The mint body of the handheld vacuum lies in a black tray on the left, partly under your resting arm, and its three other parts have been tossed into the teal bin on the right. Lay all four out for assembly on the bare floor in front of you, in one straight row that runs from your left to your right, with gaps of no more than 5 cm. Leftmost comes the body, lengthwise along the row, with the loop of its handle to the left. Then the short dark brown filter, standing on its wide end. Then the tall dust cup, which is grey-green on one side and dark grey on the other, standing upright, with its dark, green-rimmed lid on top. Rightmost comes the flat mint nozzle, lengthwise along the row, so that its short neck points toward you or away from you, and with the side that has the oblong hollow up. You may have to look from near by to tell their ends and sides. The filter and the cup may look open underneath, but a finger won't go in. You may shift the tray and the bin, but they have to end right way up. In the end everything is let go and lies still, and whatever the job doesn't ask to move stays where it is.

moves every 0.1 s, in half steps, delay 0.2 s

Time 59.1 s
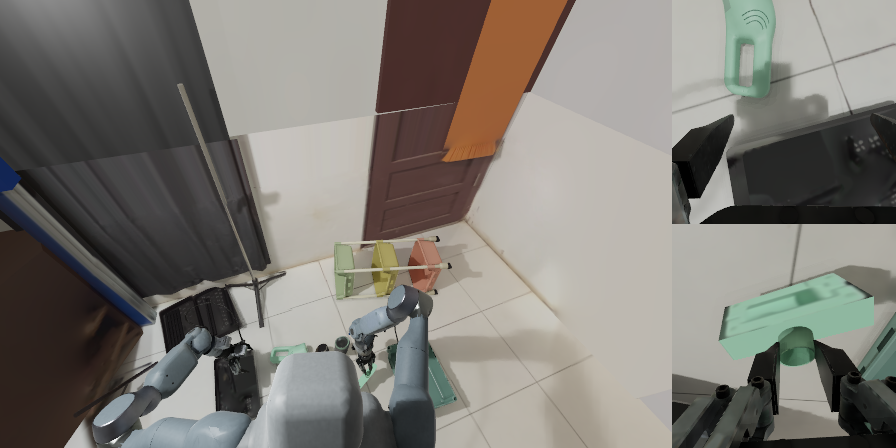C546 R540857347515594469588502548026e566703358 L405839357551586503505500400097e356728278

hold
R501500508510504503490
R501502514519508508490
R504500514527510512490
R503502513528512513490
R502502510530512514490
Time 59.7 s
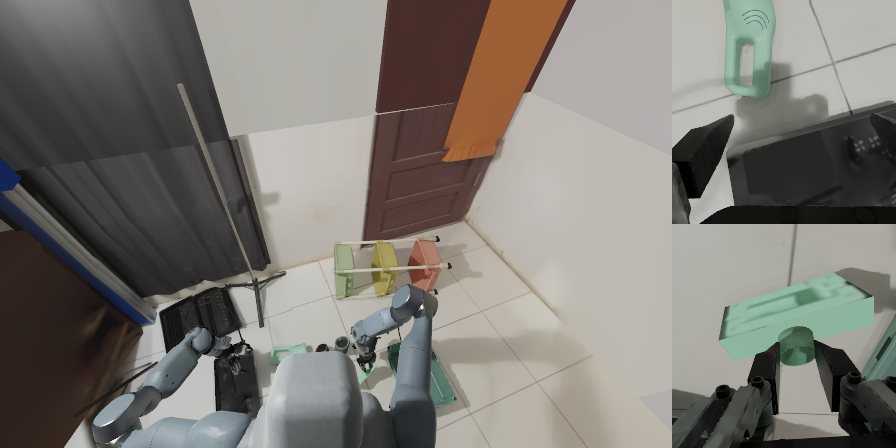C546 R540857351509598481590500544026e571702356 L405839357551586503505500400097e356728278

R501502511530512514490
R502502507528512513490
R501502508530512514490
R502508507530512514490
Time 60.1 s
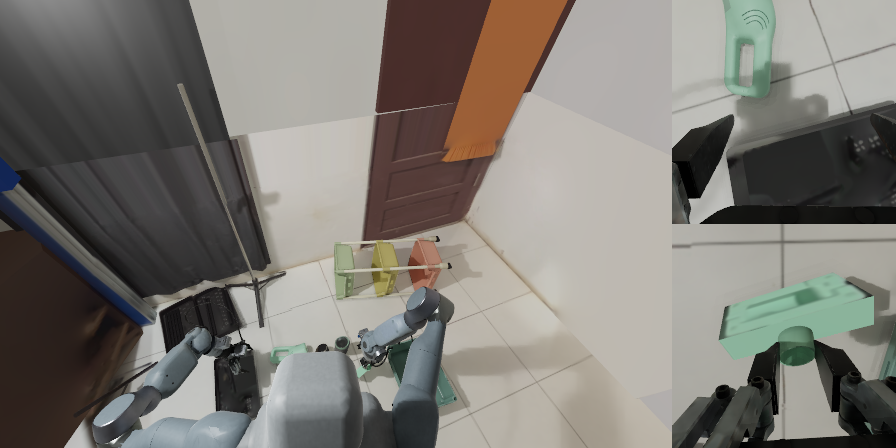C546 R540858356499600504594500535026e581702352 L405839357551586503505500400097e356728278

R503512505528512513490
R502516507528512513490
R502520507528512513490e537556474
R505522507528514513490e536564472
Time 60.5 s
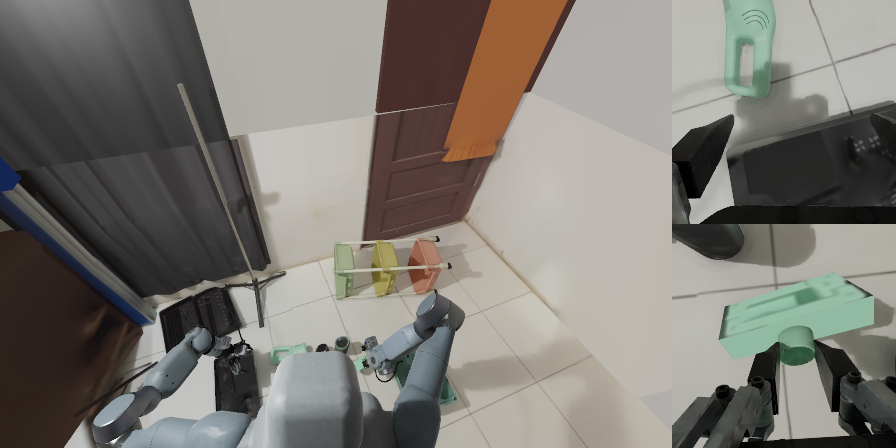C546 R541859361490596528596502527026e589707348 L405839357551586503505500400097e356728278

R504522508530514514490
R501522514530512514490
R505524512530512514490
R507526516531514513490e533590447
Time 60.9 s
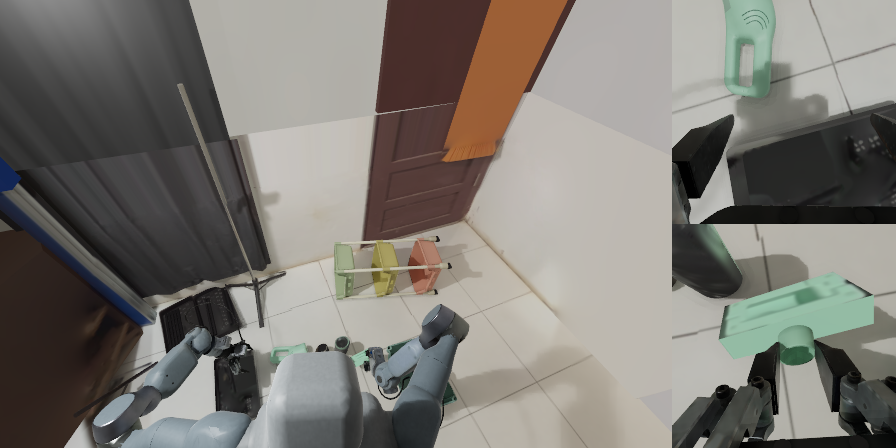C546 R541863364484586549598507519026e595720343 L405839357551586503505500400097e356728278

R509530515530514511490e539598434
R510534516530516514490
R506536518533514514490
R516540516531518513490e547622345
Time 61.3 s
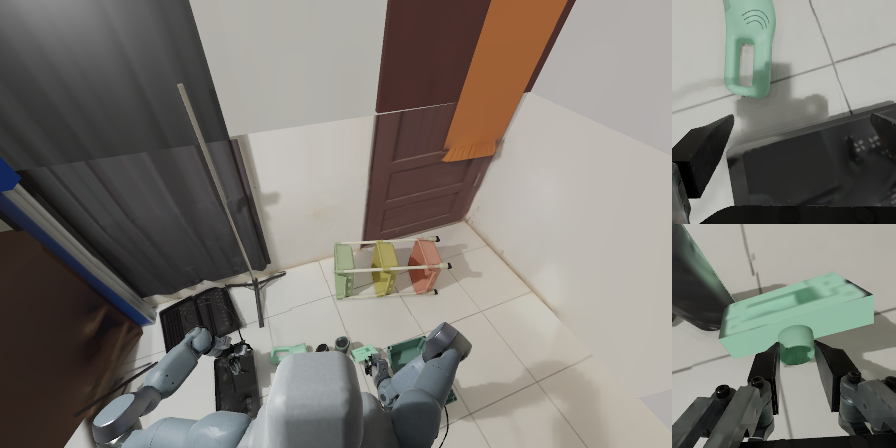C546 R540867368481570569598513514026e600738330 L405839357551586503505500400097e356728278

R519542515528518513490
R520540516530518514490
R523540519531518513490e466616314
R523530506518516507490e468576365
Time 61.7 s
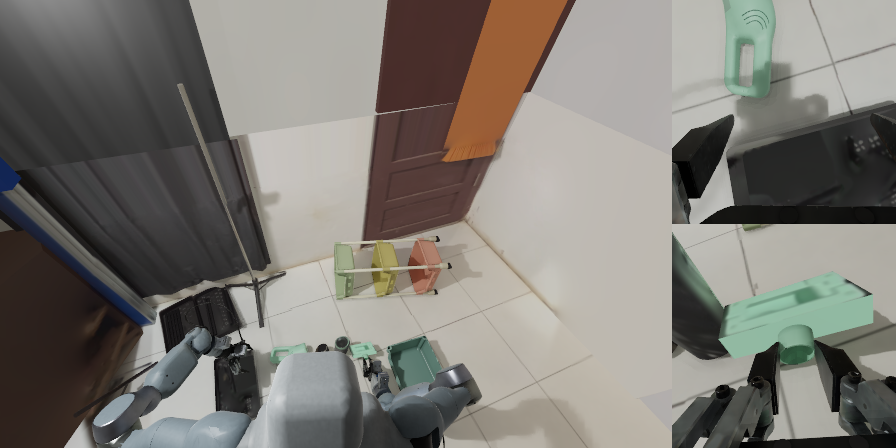C546 R540873373480551584597520510026e604759303 L405839357551586503505500400097e356728278

R532532503513514503490e457560395
R522528508515510504490
R516526508513510506490
R517526504507508504490
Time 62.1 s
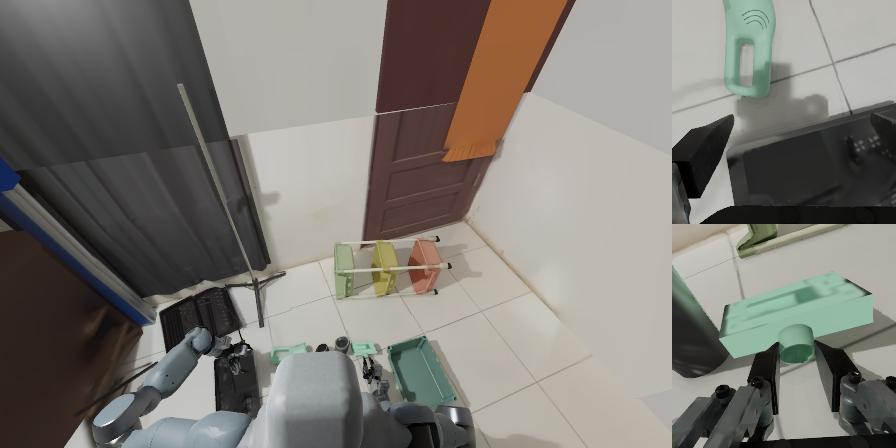C546 R541877375484538591597525507026e598773281 L405839357551586503505500400097e356728278

R517522501503506500490
R510516500
R504512501503502500490e469518469
R502508501e468518463
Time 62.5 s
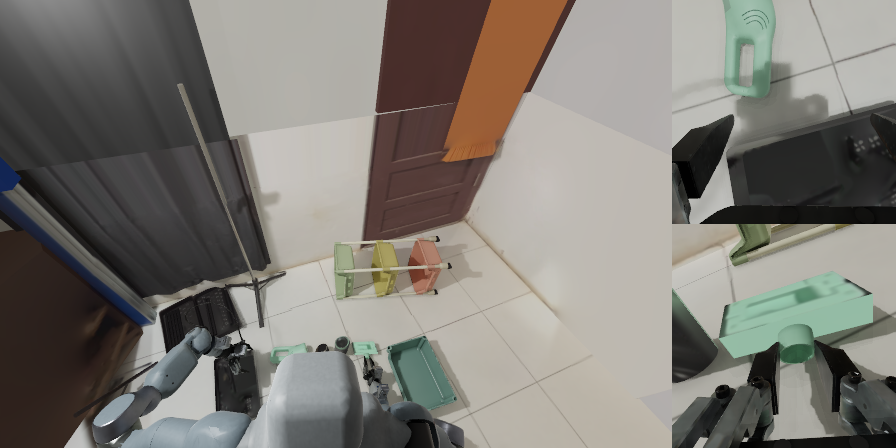C546 R543881375486535593596526505026e589779272 L405839357551586503505500400097e356728278

R508514496
R508512499
R503508500
Re487506487
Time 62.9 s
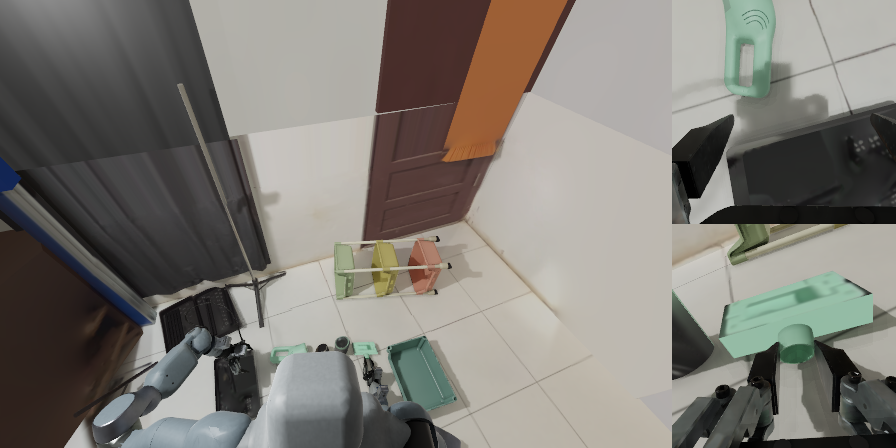C546 R543883375487534593597526504026e585782268 L405839357551586503505500400097e356728278

Re490504487
hold
hold
hold
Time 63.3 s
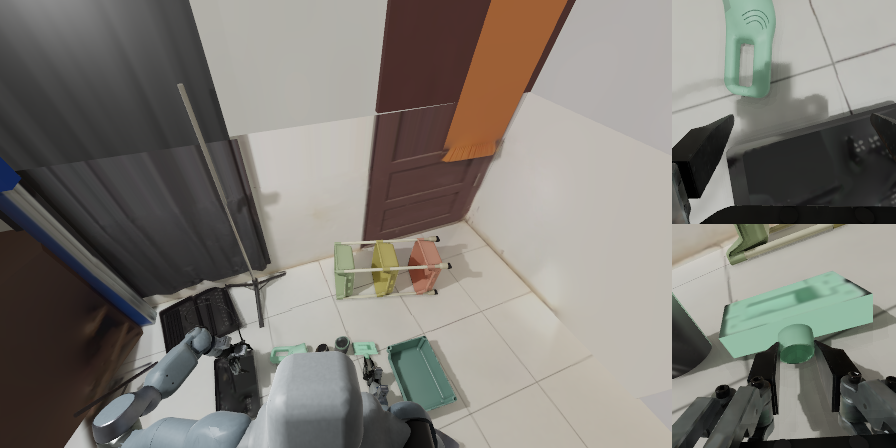C546 R543883376487534593596526504026e584782267 L405839357551586503505500400097e356728278

hold
R500500500500500500517
R500498500500500500517
R500498500500500500515
R498500499500500500505e490504484
Re490504487
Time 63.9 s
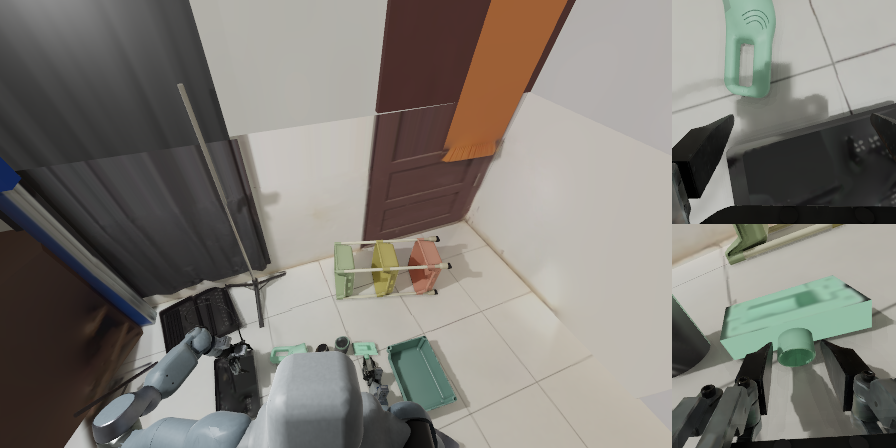C546 R543883375487534593597526504041e584782267 L405839357551586503505500400097e356728278

hold
hold
R503476490
R505452478
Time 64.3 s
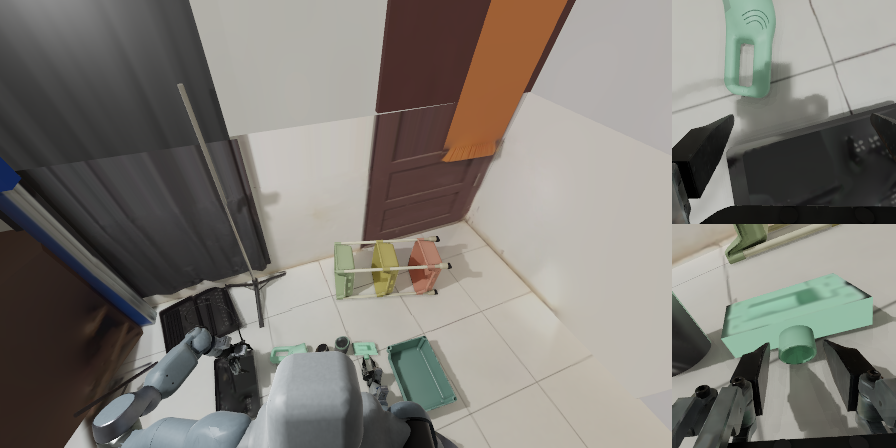C546 R543884375487534593596526504041e584782264 L405839357551586503505500400097e356728278

R504434464e537468430
R499424460e532464417
R513416456
R521414455
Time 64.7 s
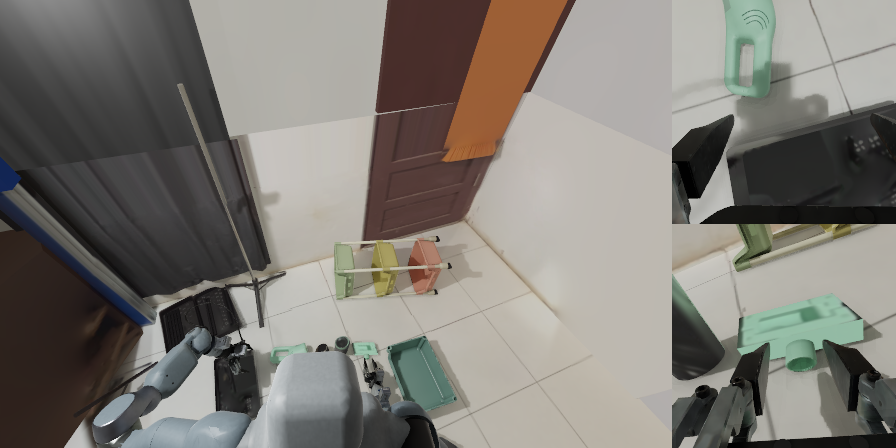C546 R544873369487534593597526504041e591776256 L405839357551586503505500400097e356728278

R516422456e535448433
R511428458e521452430
R515448469
R512464482
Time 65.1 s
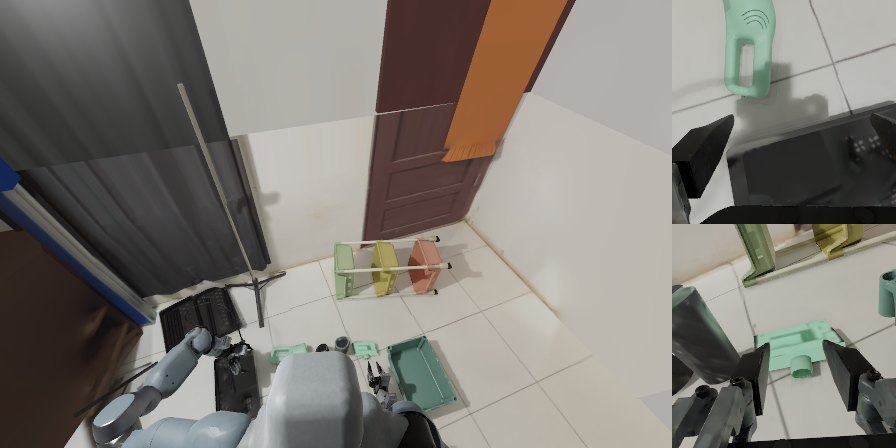C546 R547858360487534593596526504041e598768245 L405839357551586503505500400097e356728278

R505482494e496490476
R501492498e490498481
hold
hold
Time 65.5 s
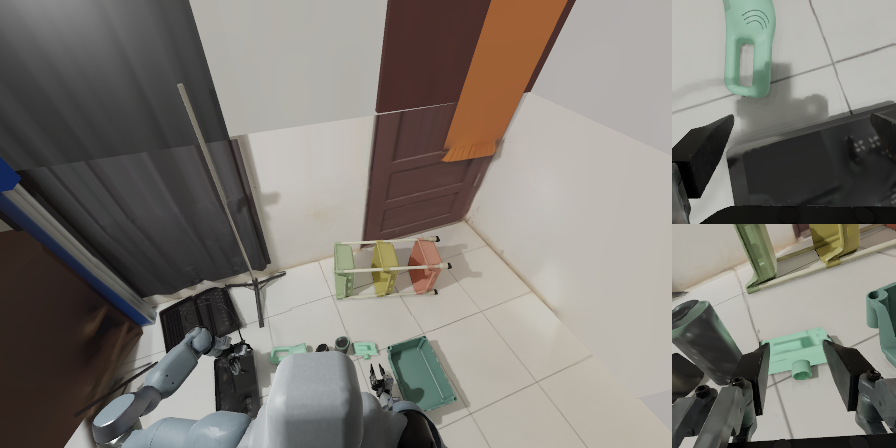C546 R549854358487534593596526504041e600764239 L405839357551586503505500400097e356728278

hold
hold
hold
hold
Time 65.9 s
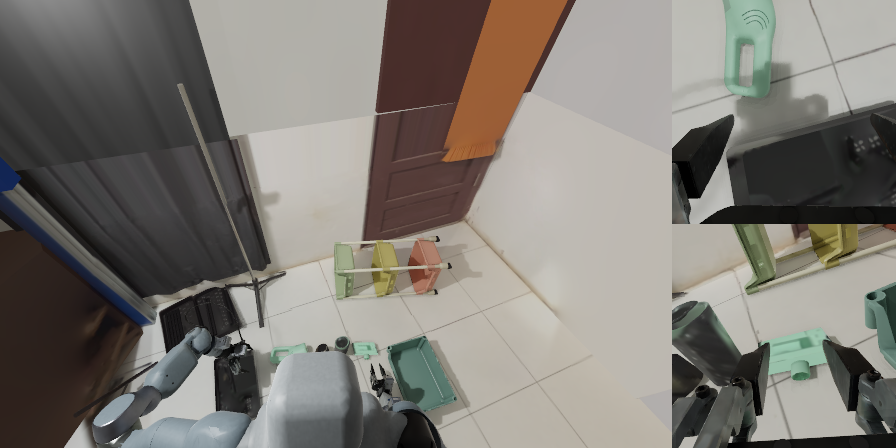C546 R549854358487534593597526504041e599764239 L405839357551586503505500400097e356728278

hold
hold
hold
hold
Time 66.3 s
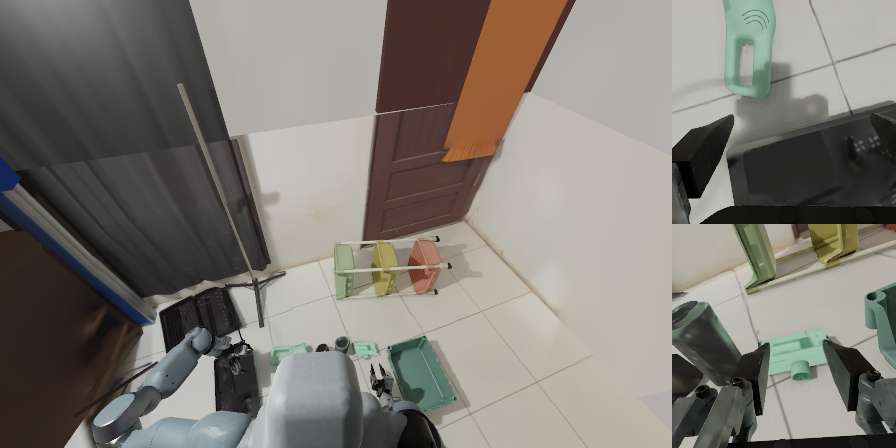C546 R549854358487534593597526504041e599764238 L405839357551586503505500400097e356728278

hold
hold
hold
hold
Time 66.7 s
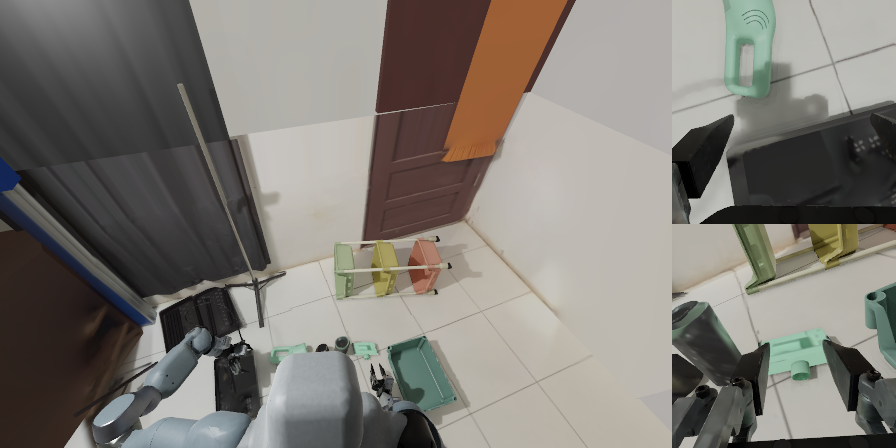C546 R549854358487534593597526504041e599764238 L405839357551586503505500400097e356728278

hold
hold
hold
hold
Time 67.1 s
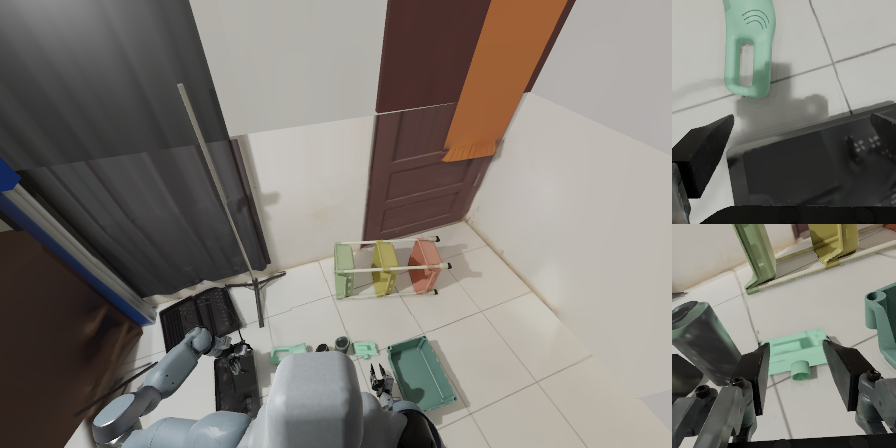C546 R549853358487534593597526504041e599764238 L405839357551586503505500400097e356728278

done
